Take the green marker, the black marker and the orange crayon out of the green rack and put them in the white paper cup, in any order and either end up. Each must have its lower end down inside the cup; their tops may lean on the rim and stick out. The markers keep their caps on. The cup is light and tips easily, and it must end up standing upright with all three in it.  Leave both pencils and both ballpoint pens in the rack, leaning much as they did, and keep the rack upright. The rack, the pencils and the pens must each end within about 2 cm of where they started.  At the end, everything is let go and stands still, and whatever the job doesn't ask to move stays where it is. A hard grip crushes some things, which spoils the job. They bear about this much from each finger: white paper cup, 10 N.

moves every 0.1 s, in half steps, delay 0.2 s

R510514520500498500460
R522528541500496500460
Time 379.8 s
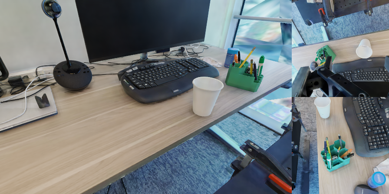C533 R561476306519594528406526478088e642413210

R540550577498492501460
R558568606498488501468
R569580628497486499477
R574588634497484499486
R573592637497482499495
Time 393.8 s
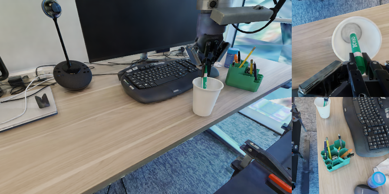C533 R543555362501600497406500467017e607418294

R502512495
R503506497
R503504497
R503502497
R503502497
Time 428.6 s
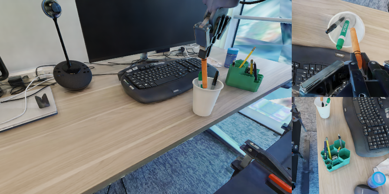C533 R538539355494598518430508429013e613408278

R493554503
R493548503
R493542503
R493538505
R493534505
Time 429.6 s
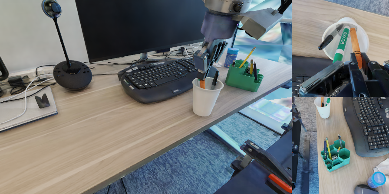C533 R539552354494598517430508429013e609413286

R493518505
R491512505
R492510507
R492508507
R492508507
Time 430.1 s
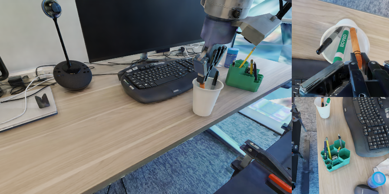C533 R539555354493598517430508429013e608414288

R492508507
R492508507
R494506507
R495502504
hold
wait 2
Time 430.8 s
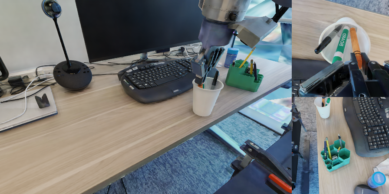C533 R538556355493598517430507429013e608415289

R503498497
R504498499
R504498499
R504498499
R504498499
R504498499
R504498499
R504498499
R504498499
R504498499
R504498499
R504498499
R503498497500500500514
R503498497500500500513
R503498497500500500513
R503498497500500500506
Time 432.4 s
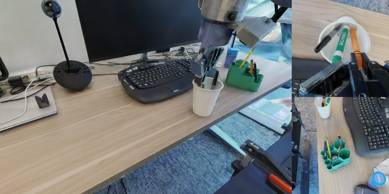C533 R538556355493598517430507429020e608415289

hold
hold
hold
hold
hold
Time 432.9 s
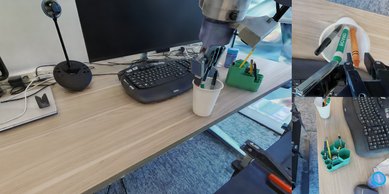C533 R538556355493598517430507429026e608415289

hold
hold
hold
hold
R500478500
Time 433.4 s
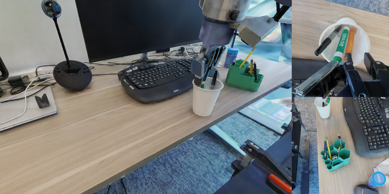C533 R538556355493598517430507429026e608414289

R504454499499500498500
R504420499
R506394493
R505394492
R506404489
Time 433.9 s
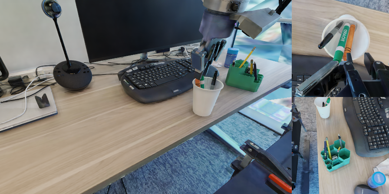C533 R538548356493598518429507430026e610412285

R508440486497498497500
R508472486495498498500
R508494488493496498500
R505504490493496498500
R503506492493496498500
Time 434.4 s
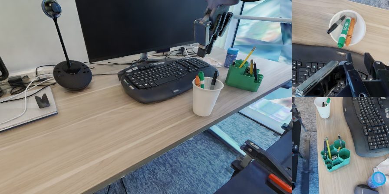C533 R538536356494598519429509430026e613407276

R499504492495498498500
R498502494
R497500497
hold
R497498503
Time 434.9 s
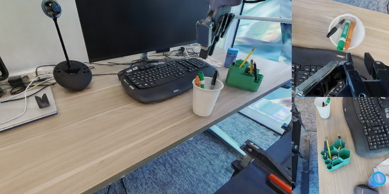C533 R539536354494598517430508429026e614407276

R498498505
R497498503
R497500503
hold
hold
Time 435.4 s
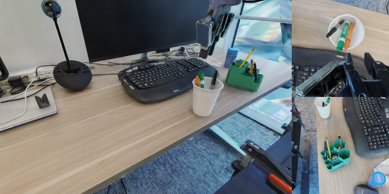C533 R539536354494599516430508429026e614407276

hold
hold
hold
hold
hold
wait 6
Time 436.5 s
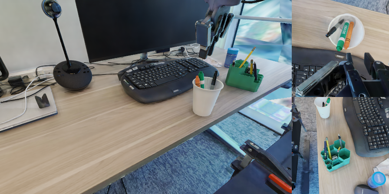C533 R539536355494599516430507429026e613408276

hold
hold
hold
hold
hold
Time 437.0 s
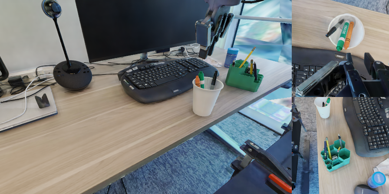C533 R539536355494599516430507429026e613408276

done
